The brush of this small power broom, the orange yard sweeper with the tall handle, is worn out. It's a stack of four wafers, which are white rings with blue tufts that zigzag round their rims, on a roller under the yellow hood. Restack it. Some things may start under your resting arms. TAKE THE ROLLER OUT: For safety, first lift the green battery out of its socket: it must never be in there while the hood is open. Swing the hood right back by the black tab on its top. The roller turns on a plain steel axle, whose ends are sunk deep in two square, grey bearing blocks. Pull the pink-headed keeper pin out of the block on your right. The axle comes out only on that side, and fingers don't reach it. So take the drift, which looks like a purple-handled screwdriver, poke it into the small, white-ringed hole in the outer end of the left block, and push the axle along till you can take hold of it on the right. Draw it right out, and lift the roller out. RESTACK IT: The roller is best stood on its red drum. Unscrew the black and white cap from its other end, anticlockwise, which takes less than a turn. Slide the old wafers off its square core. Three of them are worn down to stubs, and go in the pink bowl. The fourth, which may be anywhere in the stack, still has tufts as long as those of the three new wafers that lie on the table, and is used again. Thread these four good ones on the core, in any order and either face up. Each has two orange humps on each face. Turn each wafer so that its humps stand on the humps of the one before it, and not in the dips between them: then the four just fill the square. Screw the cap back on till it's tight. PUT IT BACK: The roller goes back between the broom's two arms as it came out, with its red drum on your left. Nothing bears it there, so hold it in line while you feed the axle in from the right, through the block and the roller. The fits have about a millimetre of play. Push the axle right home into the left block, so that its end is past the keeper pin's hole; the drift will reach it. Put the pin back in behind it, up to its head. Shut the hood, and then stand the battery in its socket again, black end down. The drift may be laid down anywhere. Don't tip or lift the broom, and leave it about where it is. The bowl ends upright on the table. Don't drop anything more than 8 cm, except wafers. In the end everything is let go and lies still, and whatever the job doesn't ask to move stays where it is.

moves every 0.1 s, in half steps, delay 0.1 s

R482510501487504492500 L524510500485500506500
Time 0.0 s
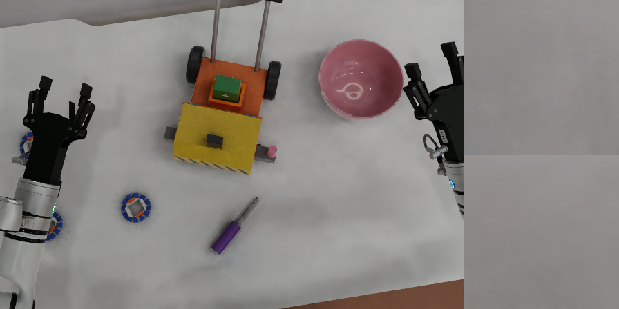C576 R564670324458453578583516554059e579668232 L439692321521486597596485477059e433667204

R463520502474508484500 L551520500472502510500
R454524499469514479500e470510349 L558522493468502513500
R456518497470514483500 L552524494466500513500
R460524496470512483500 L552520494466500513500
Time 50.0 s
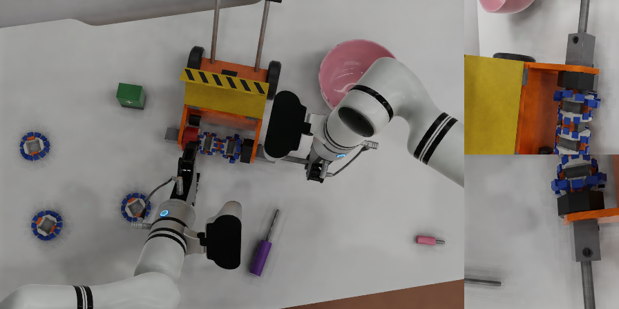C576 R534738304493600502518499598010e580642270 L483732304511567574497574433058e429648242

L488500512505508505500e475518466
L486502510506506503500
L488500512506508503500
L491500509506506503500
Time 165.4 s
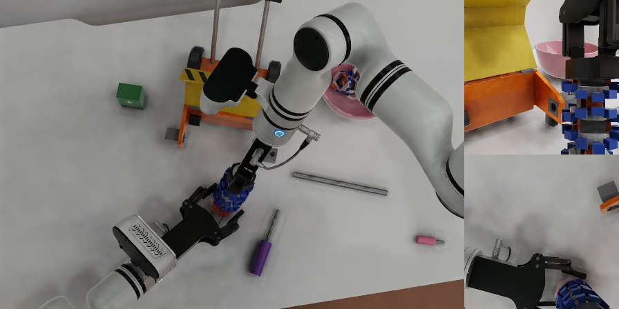C576 R503719293472592473539536584042e560633276 L498741287566539565570499429058e428665208

hold
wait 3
L498502498
L498502498502500500460
L500502500500500500460
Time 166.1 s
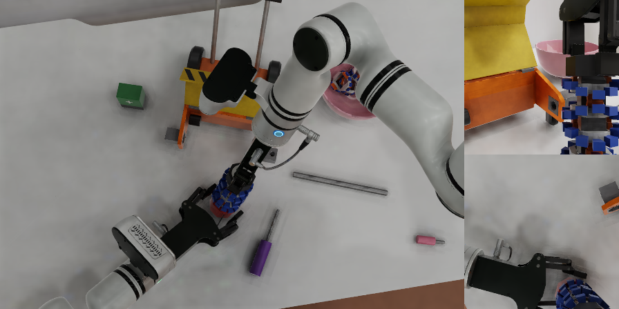C576 R502719293472592473539536584042e560633276 L497742287565539565570500429052e428665208

L502500500500500500460
L502500500500500500460
L500500500500500500460
L500500500500500500460
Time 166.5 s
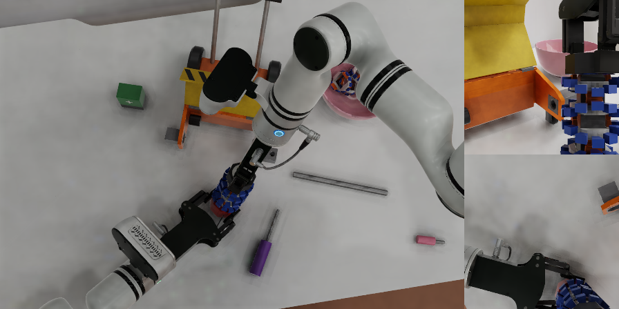C576 R503719293472592473539536584042e560633276 L497742287565539565570500429044e428665208

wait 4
R500500500500500500518
R500500500500500500518
R500500500500500500515
hold
hold
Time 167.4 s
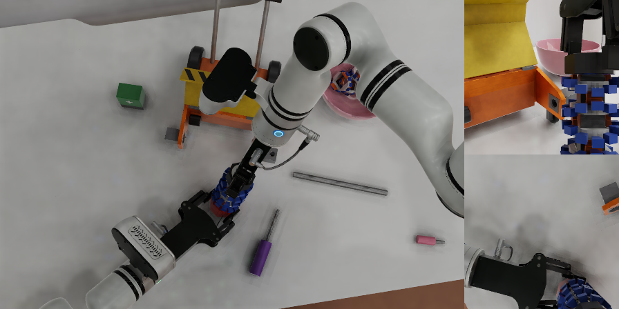C576 R502719293472592473539537584058e561633276 L497742287565539565570500429044e428665208

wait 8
R507480507
R514460512
R520468511504498499500
R525486506504496499500
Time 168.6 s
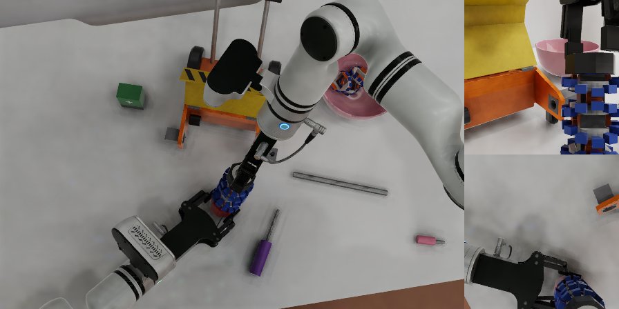C576 R504714294472592474540536585058e563632277 L497742287565539565570500429044e428665208

R548510502507494495500
R565524500509492493500
R551522498507494495500
R551522500507494495460 L500490502502500502490
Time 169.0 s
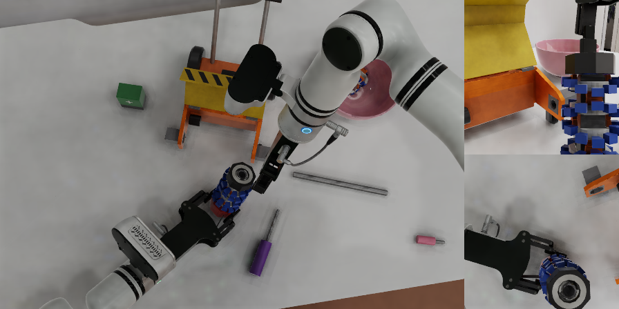C576 R513716295476594477537531588058e571633277 L497742287565539565570500429044e427665208

R559526501509492495460 L497480504501502504490
R565530500509494493473 L495478505501502504490
R563528498511494494492 L489484508504502513490
R565530498511492494500 L486488512507506521490
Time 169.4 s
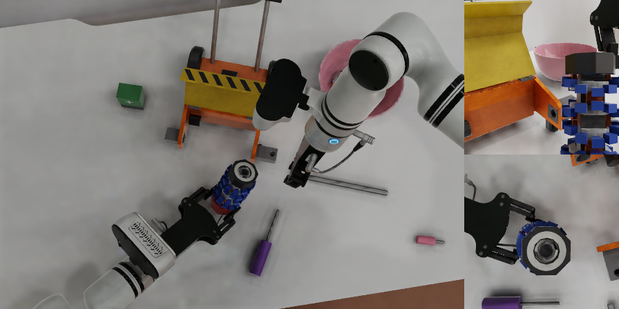C576 R525721295481596482534524591019e580635274 L497738288565541564569504428044e424663207

R565530498509492493500 L485488516505506521490
R563528500509492493500 L485488518507506521490
R565528498511492494500e541518472 L487486520508508524490
R563528498509492493500e539518470 L487490518506506523490
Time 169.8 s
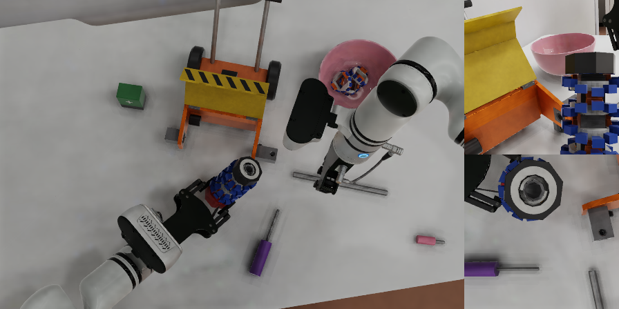C576 R538727294486598489529515594019e589637270 L495736291561548563564517425044e419661207

R561528498509492493500 L487488520506506523490
R563530500511492494500 L487488518508508524490
R563530496509492493500 L487488520509508522490
R565528498509494493500 L487490518506508523490
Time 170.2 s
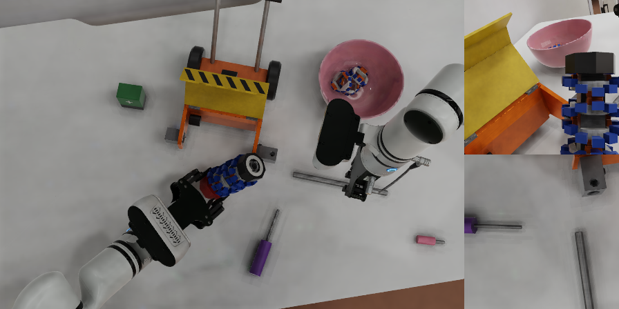C576 R551734294491599495524507597019e597640264 L492734294556555562555531423044e416659209

R565528498509492493500 L487488520508508526490
R563528496509492493500 L489488518509508522490
R535516497505496497500 L486486522508508526490
R511504498 L482484525509510534490
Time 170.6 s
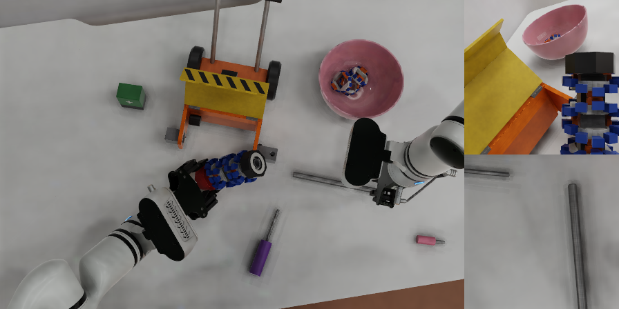C576 R563739294495600501520500598019e603641258 L490732297550561562544544422044e415656213

L483482528511512534490
L481484527513512534490
L481484527512512536490
L484482526511512534490
